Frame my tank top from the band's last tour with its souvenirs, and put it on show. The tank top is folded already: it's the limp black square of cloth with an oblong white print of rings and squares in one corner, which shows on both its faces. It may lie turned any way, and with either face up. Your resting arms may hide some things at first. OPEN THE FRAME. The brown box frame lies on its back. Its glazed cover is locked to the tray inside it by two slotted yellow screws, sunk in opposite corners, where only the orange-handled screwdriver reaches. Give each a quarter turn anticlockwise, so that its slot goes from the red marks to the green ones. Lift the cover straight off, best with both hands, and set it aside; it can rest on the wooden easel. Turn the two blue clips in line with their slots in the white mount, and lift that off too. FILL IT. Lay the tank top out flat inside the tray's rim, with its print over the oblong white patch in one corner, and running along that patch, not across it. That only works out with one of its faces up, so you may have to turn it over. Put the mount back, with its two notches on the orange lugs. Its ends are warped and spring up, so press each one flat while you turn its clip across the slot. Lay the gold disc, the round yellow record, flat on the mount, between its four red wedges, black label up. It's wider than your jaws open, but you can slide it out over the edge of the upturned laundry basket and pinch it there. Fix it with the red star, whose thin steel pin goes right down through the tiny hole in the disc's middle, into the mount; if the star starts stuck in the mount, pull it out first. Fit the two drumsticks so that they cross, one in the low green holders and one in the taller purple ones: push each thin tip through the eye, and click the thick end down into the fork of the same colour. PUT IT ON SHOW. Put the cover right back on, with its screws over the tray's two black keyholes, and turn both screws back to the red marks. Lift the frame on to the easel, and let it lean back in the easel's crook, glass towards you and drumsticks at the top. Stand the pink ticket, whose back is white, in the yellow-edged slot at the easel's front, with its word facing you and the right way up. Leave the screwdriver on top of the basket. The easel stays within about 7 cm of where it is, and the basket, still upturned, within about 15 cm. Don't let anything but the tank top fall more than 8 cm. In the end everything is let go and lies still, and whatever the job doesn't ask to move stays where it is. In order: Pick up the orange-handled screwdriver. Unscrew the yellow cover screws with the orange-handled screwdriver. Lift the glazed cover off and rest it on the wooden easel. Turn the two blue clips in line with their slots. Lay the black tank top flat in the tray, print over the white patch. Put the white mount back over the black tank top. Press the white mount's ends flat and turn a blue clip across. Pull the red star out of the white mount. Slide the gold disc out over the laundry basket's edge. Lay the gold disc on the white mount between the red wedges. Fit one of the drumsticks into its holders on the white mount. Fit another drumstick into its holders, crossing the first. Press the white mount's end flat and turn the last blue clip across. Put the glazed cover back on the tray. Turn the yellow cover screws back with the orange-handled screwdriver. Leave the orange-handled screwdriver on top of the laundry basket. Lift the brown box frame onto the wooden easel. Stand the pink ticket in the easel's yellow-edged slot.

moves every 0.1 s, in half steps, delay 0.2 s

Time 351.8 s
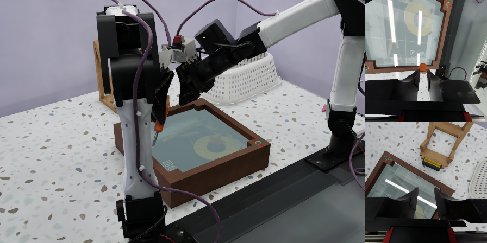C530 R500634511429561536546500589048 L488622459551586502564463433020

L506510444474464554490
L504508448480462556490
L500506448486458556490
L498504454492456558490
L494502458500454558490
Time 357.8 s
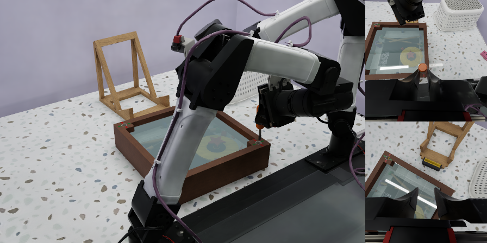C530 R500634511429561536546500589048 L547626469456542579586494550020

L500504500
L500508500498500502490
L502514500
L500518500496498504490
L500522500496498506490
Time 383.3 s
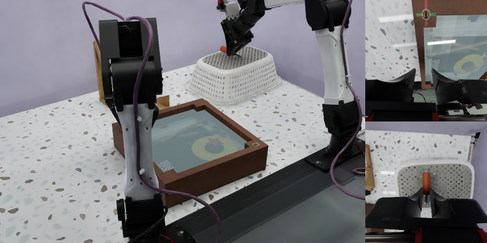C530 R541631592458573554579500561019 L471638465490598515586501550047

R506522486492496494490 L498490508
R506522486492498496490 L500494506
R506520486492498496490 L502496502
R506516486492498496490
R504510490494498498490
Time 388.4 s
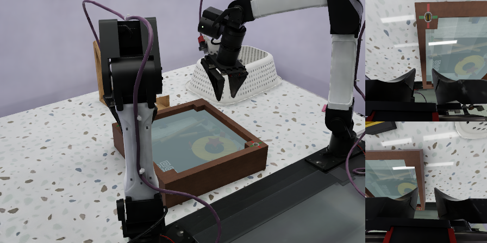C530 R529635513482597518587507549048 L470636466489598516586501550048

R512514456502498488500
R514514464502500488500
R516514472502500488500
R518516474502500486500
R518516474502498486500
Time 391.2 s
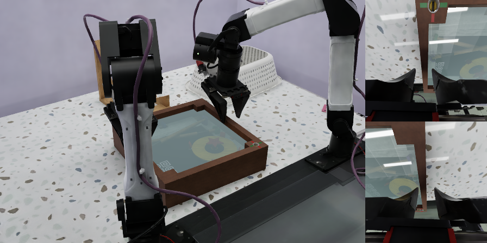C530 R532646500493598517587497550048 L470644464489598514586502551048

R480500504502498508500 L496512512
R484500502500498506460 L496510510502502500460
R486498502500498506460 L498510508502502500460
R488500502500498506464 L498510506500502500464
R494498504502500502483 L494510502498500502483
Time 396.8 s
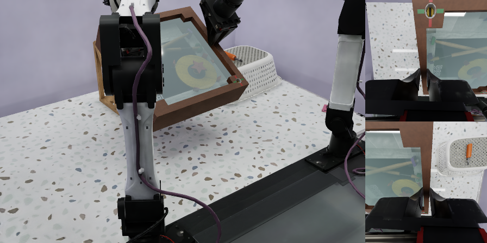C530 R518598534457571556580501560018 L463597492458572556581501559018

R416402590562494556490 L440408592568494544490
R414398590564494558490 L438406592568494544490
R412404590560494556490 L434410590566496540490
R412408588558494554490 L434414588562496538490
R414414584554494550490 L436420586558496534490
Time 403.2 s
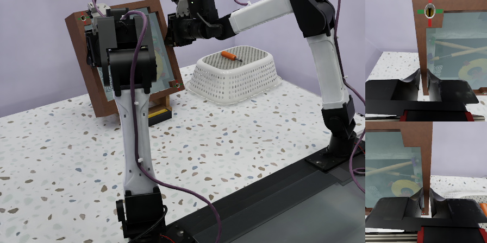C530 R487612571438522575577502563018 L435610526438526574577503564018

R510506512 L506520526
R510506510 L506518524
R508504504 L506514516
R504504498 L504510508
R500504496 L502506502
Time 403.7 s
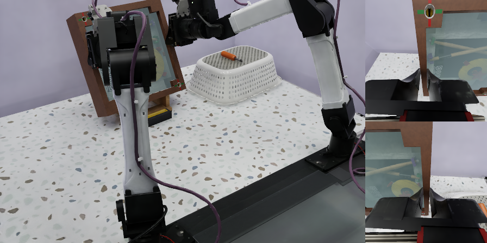C530 R488612573440522577579500562018 L435611529439524576578502562018

R500504494 L500506498
R498504494 L500506498
R498504494 L500506496
R500504494 L500506496
R500504496 L500506496
R500504496 L498506496
R500502496 L498506496
R500502496 L498504496
R500502496 L500506496
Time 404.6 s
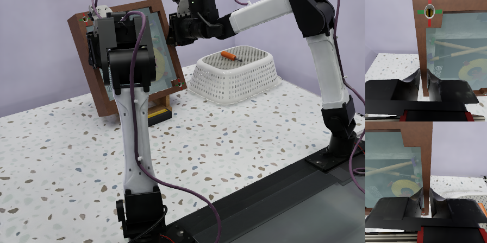C530 R488612573440523577579500561018 L435612530440524576579501562018

L500506496
L498506496
L498506496
L498506496
L500504496
R500500498 L500504498
R498498498500500500490 L500502500
R500498500500500500526 L500502500498500500527
R498498500500500502526 L500502498500500500527
R500498500500500502525 L500502500500500500524
R510514502500506496500 L506504504
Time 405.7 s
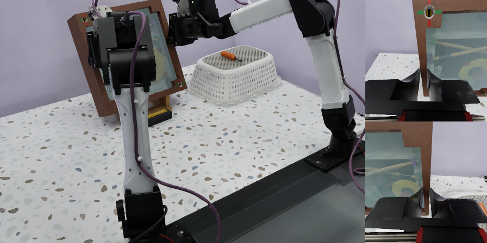C530 R487610573438522575577502564041 L434611529438524575578504563042

R514532506498508490500 L510506506502506494500
R514542506496508488500 L510504506502506494500
R514542506496508488500 L510504506502506494500
R514542506496508488500 L508504504502504494500
R512540504496508490500 L504504502502500496500
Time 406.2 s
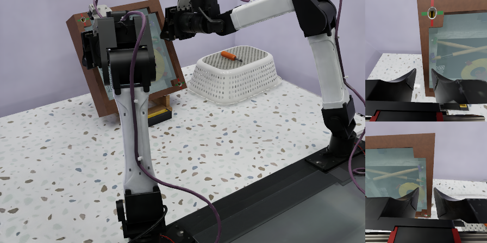C530 R486607573436518575577504564044 L434611529437524574577505564044

R528540480494504488500 L522506478500500494500
R544536456494502486500 L542506454496500492500
R540524454494500488500 L542508452494502492500
R548490448500500488530 L560502442492506488540
R554468448502500488530 L568496440492510482540
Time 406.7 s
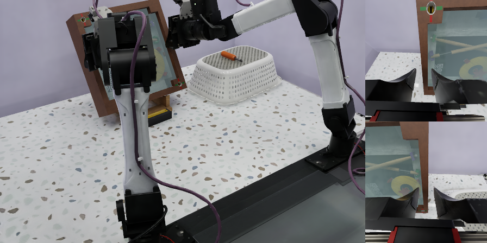C530 R493617570442528576579500561044 L438613527440527575578502562044

R558482452502500484521 L564506440490510482528
R568500462500500474500 L568514448488514474500
R576518472498502466500 L570518456484516468500
R574530478496502462500 L562528462482514468500
R582536478494502458500 L566524464480514466500
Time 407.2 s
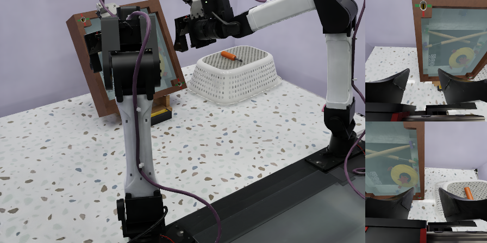C530 R502612563444530577580494560073 L447609520446531578581495558083

R590536482494504456500 L570512468484514462500
R584534484494502460500 L564496472488514466500
R590532486492502458500 L564488472490512464500
R598534488490504458500 L564488470488512462500
R594532490490504460500 L560490472488510466500
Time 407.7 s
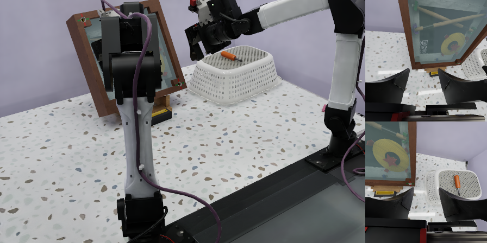C530 R516618558453545576577478560073 L458613517462549578584482552083

R598536486488502460500 L564492470484510464500
R600538484486500458500 L566496468482508462500
R594536484484500460500 L562494468484508466500
R598536482482498460500 L562502468482506464500
R598538480480496462500 L562510468478506464500
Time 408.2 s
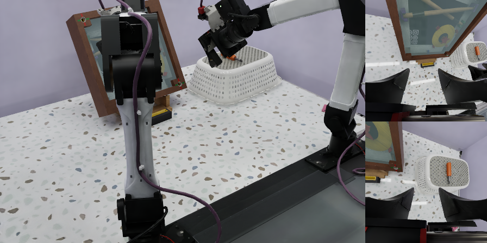C530 R532623557466558574572465560073 L467610515478559577581467549083

R596538478480496464500 L560510468476504466500
R598538476476494464500 L560510472476504464500
R596540474472492466500 L562522472472504464500
R592540472472490468500 L558530472470504464500
R594542470470488470500 L558530472468502466500
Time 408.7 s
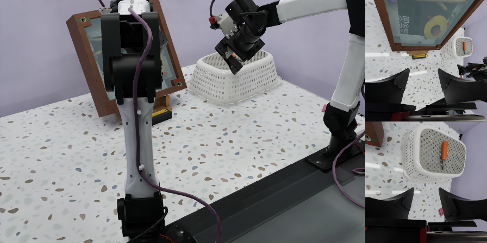C530 R548627555480570568565457563073 L475606512492567573574455550083

R594542468468488472500 L558526470468502466500
R594540470466488472500 L558522470470502466500
R596542470466486474500 L558520468468500466500
R594544466464484476500 L558522468468500466500
R594544464462484478500 L558520470468500466500
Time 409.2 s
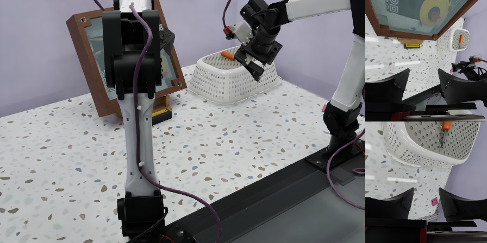C530 R566633554491582557557457570073 L483607510506576565564447556083

R592540466462484482500 L558520468466498466500
R590538466462484486500 L556520468466498468500
R590540464460484488500 L556518468466498468500
R562532466468484492500 L544518470472498476500
R560532466468484494500 L544518470470498476500
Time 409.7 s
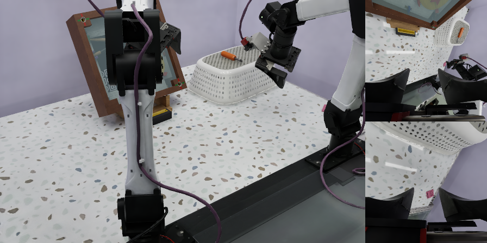C530 R584639551499591542550464579073 L491607509519581556553444564083

R564536464466484496500 L546516472470498476500
R578542462460484496500 L552514472468498472500
R562536466466488498500 L542516474472500478500
R556540464464486500500 L540518474472500480500
R558542460462484502500 L536516478474500482500
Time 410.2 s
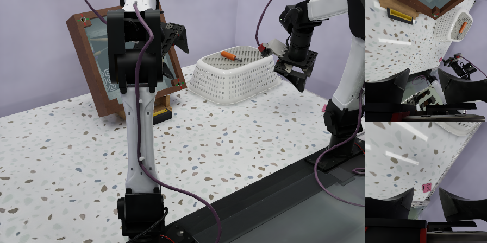C530 R600642550503595530547472584073 L498606508529583548543444571083

R568544460458486504500 L538516480474500482500
R560540460462490504500 L536516480478502486500
R544534464466490508500 L528516478480502490500
R532526472472492510500 L520516478484502492500
R528522476476496510500 L514514480486502494500
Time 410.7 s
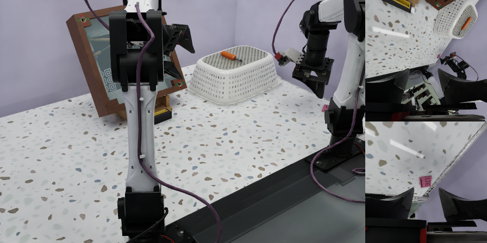C530 R612647547504598517545483588073 L501606508534583543538446575083

R526518480478500510500 L512514482486502496500
R518512484482500510500 L512514482488504498500
R512508488484498510500 L510516482488504498500
R508506488486500510500 L510516482488504498500
R508506488486500510500 L508512486492502498500
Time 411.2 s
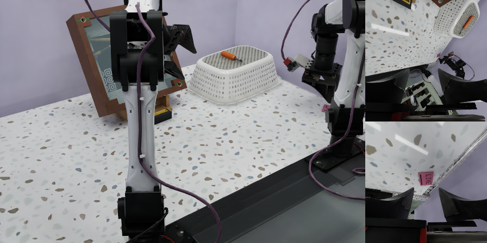C530 R619651545504600508545491589073 L502607507536584541537447576083

R506506488486500510500 L504508492
R508506488486500510500 L502504496
R502506488486500510500
R496504488488500510500
R492502488488498510500
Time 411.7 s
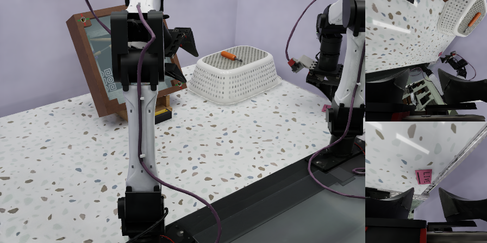C530 R622652545503600506546493588073 L503608506537585537538449578083

R490500488490498510500
R490500488490498510500
R490500488490500510500
R492500490492500508500
R494502490494500506500 L500496502
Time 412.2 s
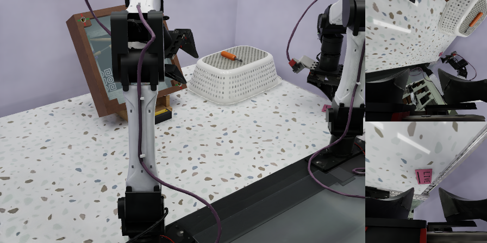C530 R622652545502600504546496589073 L504609505537585536538450578083

R496502492 L500494502
R498500496 L500494502
L500494502
L500494502
L500496502
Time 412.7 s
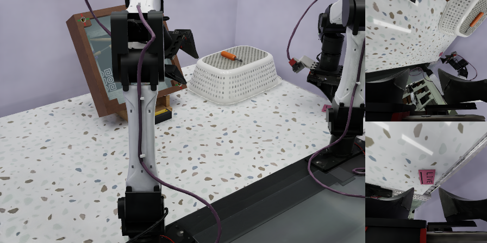C530 R621652543499600501546500589073 L504609505537585536538450578083

L498496502
R504518508504500498492 L500496502
R508536514506498498492 L498496502
R508550508504498498494 L498496500
R508560498
R504552494
R502542498
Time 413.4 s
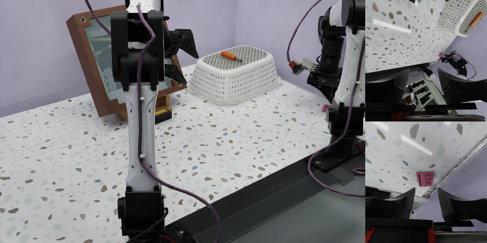C530 R622656544499600501546500589066 L504609505537585537538450578083

R502534500502498498500
R502534496500498498500
R500528492
R500522492
R500514492
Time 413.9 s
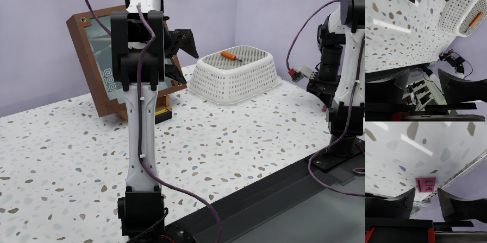C530 R622662544499600501545500589066 L504609505537585537538450578083

R502512492
R500512492
R500512490
R500510492498500500464
R502506496498500500464
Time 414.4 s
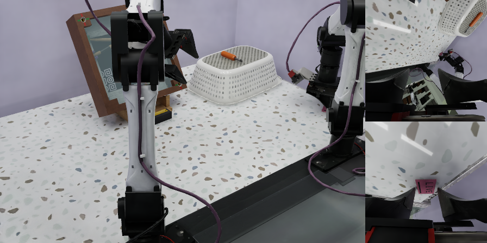C530 R622662544499600501545500589066 L504609505537585537538450578083

R500506494498500500475
R500506496498500500481
R500506496498500500481
R500506496498500500481
R500506496
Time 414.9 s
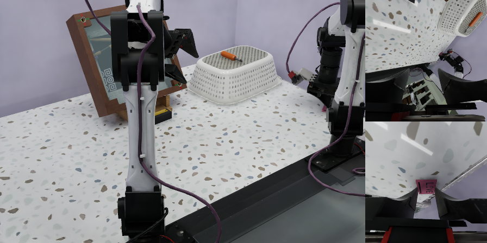C530 R622662544499600501545500589049 L504608505537585537538450578083

R500506496
R500506496
R500506496
R498506486494500500490
R498506478490500502490
R498484478490500502490
R498464478492500502490
R498444488496500500490
R500424500502500500490
R502428512506502500490
R502438520510502498490
R502458510
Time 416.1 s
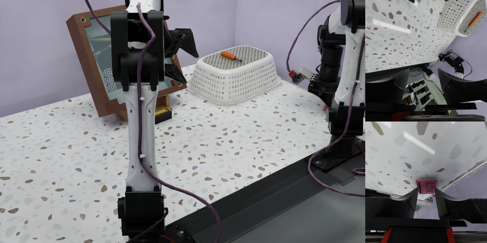C530 R622658542499600499545502590049 L504608505537585537538450578083

R500468504
R502470506
R502470508
R502472510
R502478510
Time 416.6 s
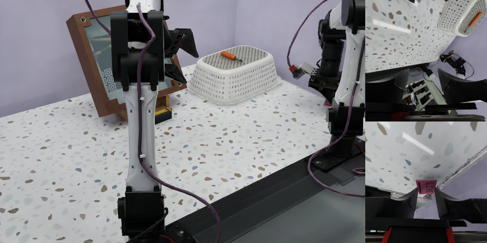C530 R622656542499600499545502590049 L504608505537585537538450578083

R502490504
hold
hold
hold
hold
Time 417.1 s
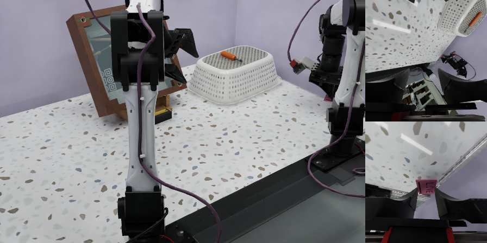C530 R622653544499600501545499590049 L504608505537585537538450578083

R478496492504486492490
R458488484508474486490
R434484474512462480490
R422484466512456480490
R424488466514456480490
R430490468514460480490
R430492470514460480490
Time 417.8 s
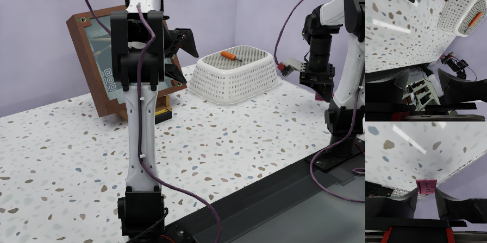C530 R612648540506600508526491596049 L504608505537585537538450578083

R428490472516460482490
R428490470518460482490
R430490468518462482490
R430490470520462482490
R432490470522462482490
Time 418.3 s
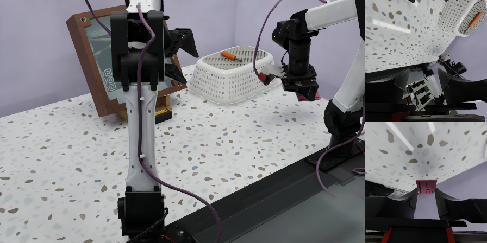C530 R593644535510597523490478597049 L504608505537585537538450578083

R462498478516476486490
R462496480516476486490
R454492482520472488490
R460494484516476488490
R448492482518470490490
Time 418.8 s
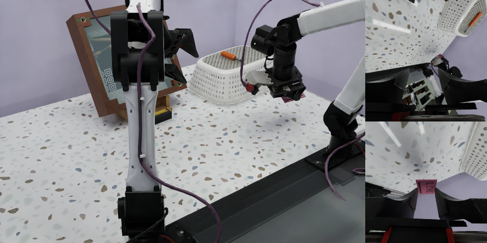C530 R580641531509593536467469589049 L504608505537585537538450578083

R444488486520472492490
R452490490520474492490
R438488488520470494490
R430482492524470496490
R432482496524474498490
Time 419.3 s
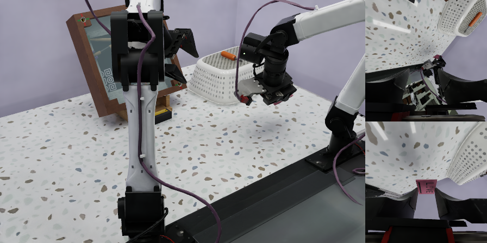C530 R571639526505589544448464578049 L504608505537585537538450578083

R420480492524470502490
R416476494526468504490
R422478494524472504490
R412476492526468506490
R408474490528466506490
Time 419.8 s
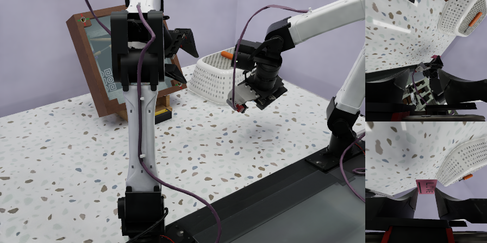C530 R560636522497585552435459564049 L504608505537585537538450578083

R416476490526468506490
R408472486526464508490
R404470486526464510490
R410472488524466508490
R402470484526464510490
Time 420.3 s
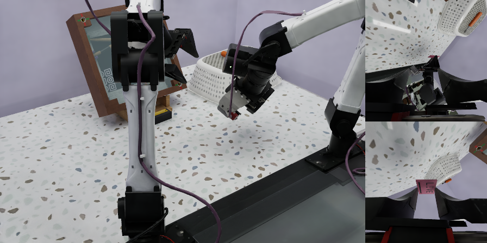C530 R546633518483578560424451543049 L504608505537585537538450578083

R400468480526464512490
R406468480526466512490
R400466474526464514490
R398466472526462514490
R414470478522470512490
